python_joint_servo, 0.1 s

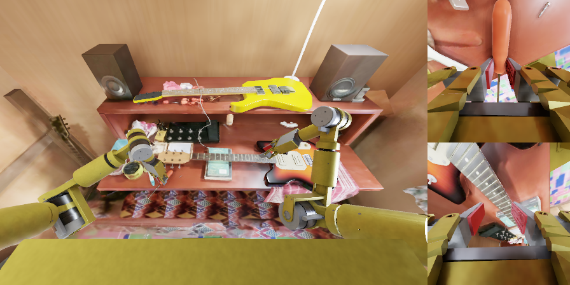R joints -63 111 -91 107 4 -115 -46, 529 -265 146, 29 41 -87, -82 57 -1, 48. L joints -118 -77 146 -100 -31 105 -32, 424 279 25, 0 0 -100, -46 -89 0, 22. Torso joints 360. Base. Head 0 49. Camera 62 0 754, 66 0 -75, 0 -100 0
right.servo_j([-1.096, 1.930, -1.583, 1.869, 0.074, -2.007, -0.802])
right.gripper.move(0.048)
left.servo_j([-2.057, -1.352, 2.542, -1.754, -0.541, 1.836, -0.558])
left.gripper.move(0.022)
torso.move(0.360)
base.move(0.000, 0.000, 0.000)
head.move(0.000, 0.850)

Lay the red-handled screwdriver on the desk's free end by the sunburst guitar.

right.servo_j([-1.105, 1.892, -1.623, 1.876, 0.129, -1.993, -0.741])
left.servo_j([-2.030, -1.363, 2.517, -1.834, -0.522, 1.925, -0.572])
left.gripper.move(0.017)
base.move(0.000, 0.000, 0.002)
head.move(0.000, 0.849)
